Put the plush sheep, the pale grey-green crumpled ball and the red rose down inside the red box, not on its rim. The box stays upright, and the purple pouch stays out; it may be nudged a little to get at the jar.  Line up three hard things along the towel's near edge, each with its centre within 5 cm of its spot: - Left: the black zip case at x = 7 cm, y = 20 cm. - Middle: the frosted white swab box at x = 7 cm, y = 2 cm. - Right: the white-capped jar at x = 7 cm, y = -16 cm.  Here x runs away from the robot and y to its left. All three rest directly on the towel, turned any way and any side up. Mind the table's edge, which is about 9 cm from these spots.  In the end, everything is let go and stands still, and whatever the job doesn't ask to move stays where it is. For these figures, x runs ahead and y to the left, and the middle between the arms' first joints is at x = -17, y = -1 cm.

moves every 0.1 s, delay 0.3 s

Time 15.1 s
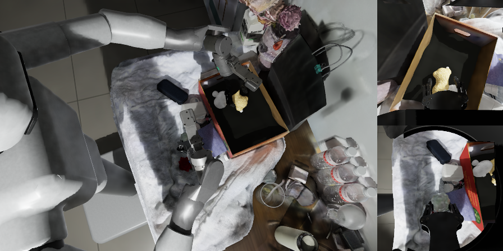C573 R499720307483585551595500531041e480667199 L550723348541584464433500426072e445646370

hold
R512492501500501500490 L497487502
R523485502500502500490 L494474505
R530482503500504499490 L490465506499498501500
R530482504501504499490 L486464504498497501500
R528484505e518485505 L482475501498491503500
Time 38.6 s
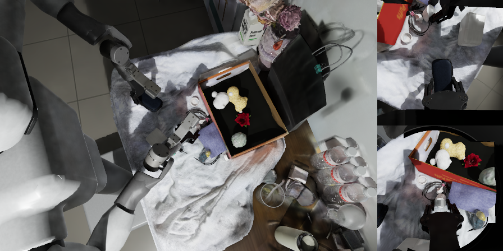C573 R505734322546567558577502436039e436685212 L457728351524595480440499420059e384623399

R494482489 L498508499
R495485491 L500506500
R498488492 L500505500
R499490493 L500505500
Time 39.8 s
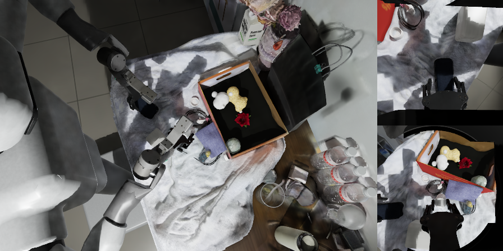C573 R499722315546567558577502437039e432683205 L453734349524595481439499420072e385625398

R502498499
R502498499
R502498499
R502499499
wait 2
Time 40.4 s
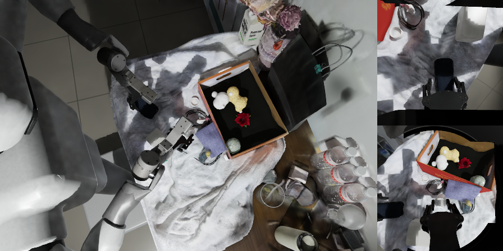C573 R499721314546567558577502436039e432682204 L454734349524595481439499420072e384625398

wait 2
R497493489496496502490 L499488502
R495485478491492504490 L497475503
R498481477491492502490 L497465505
R499484481493492501490 L496463506
R498489484494493502490 L496467507
R498490479492493502490 L496473507
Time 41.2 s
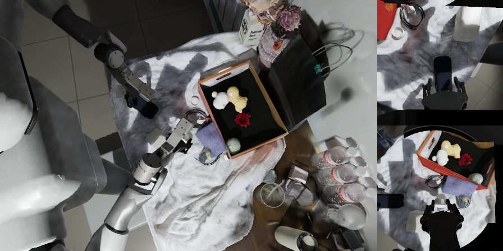C573 R497719308539574555581500442039e436681201 L451728350522596481440498420072e380622398

R498490473489490502490 L495476508
R497494468487488502490e575458466 L498485505
R499496464486488502490e566452470 L502494502
R502500466488489501490 L502498500
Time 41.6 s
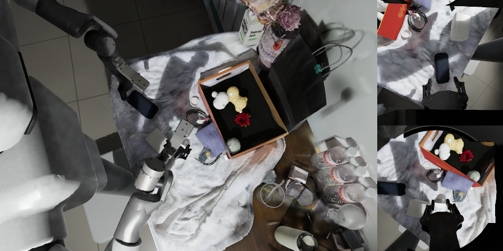C573 R494715301529581551587500450039e451677193 L448717352523595481439498420072e371618396

R500504470489490501490 L501498500
R496509471489490503490e532461488 L501498500
R497510471490490502490e529462491 L502499500
R499511471490491502490
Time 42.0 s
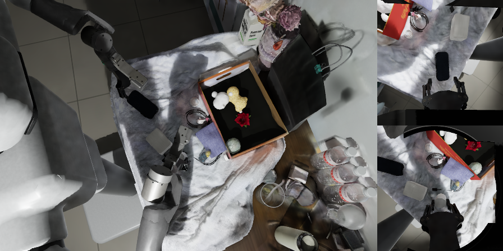C573 R492715287517590540594498465039e474660182 L448714353523595481440499420072e368617394

R498512473490492502490
R500508483493495501490e516478501
R501507486493495502490e517479504
R500507486493494502490
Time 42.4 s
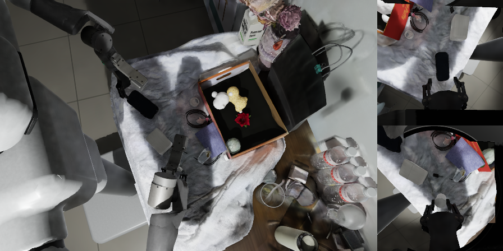C573 R489719276507596528598499479039e484647178 L448714353523595481439499420072e368617394

R502506488495496501490
R502507492498498500490
R501509494e506488501
R499509495e508487502
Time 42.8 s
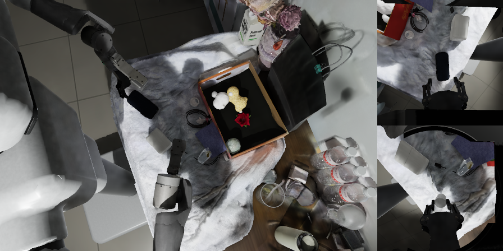C573 R487722270502598519599500487039e490640180 L448714353524595481439499420072e368617394

R502504496
R502504498
R501506499
R501508499e507493506
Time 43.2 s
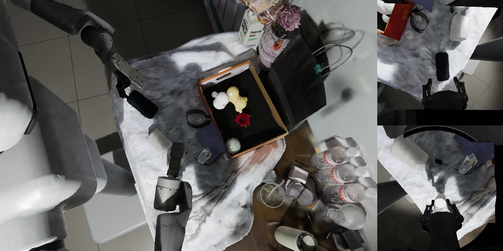C573 R487725268502598518599500489039e492636180 L448714353524595481439499420072e368617394

R499508500e509492507
R502504500
R501503501499500500524
R500502501500500500524
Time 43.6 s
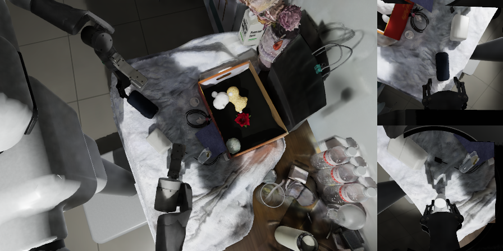C573 R487727267502598518599500488039e493634180 L448714353524595481439499420072e368617394

R500502501500500500521e505494504
R500501500500500500505e505494503
R502500500
hold
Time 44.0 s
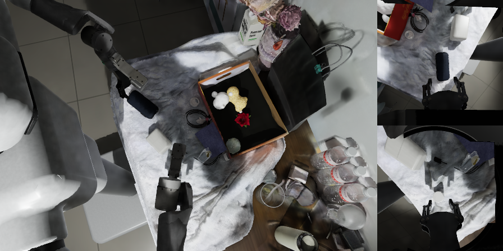C573 R487728267502598518599500488059e494633182 L448714353524595481439499420072e368617394

hold
hold
R500488501
R500476501
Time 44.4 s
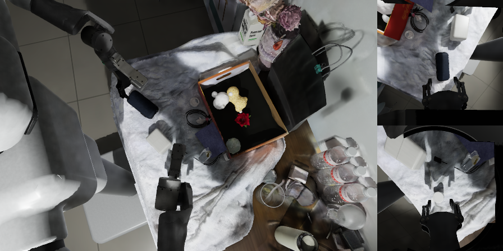C573 R488728267502598518599500488062e495632182 L448714353524595481439499420072e368617394

R502461498500500499505
R502453494500500499505
R503460493501500498509e495473486
R503471493501500498507e495475488
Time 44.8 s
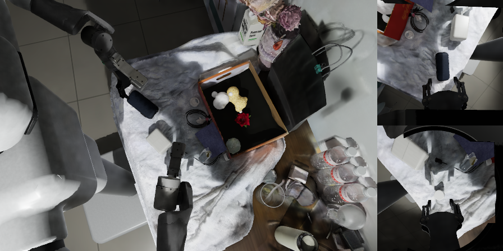C573 R487722267501599517599501488062e495630181 L448714353524595481439499420072e368617394

R502485494500500499505
R502495498
hold
hold
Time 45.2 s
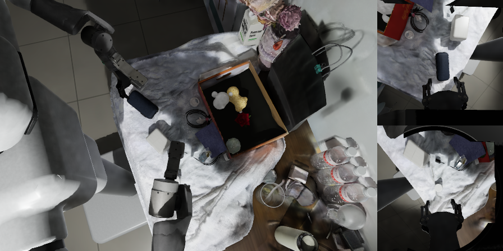C573 R487708264502598518599500488071e493622177 L448714353524595481439499420072e368617394

hold
hold
hold
hold
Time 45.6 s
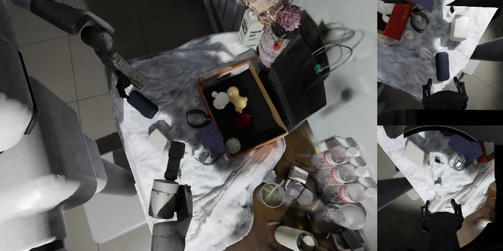C573 R487707264502598518599500488072e493621176 L448714353524595481439499420072e368617394

hold
hold
hold
hold
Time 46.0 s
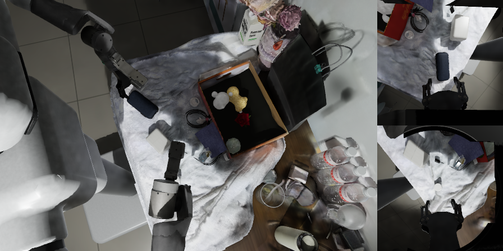C573 R487707264502598518599500488072e493621176 L448714353524595481439499420072e368617394

hold
hold
hold
hold
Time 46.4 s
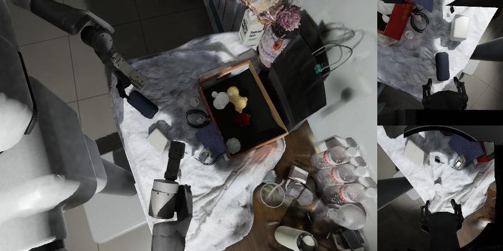C573 R487707264502598518599500488072e493621176 L448714353524595481439499420072e368617394

done
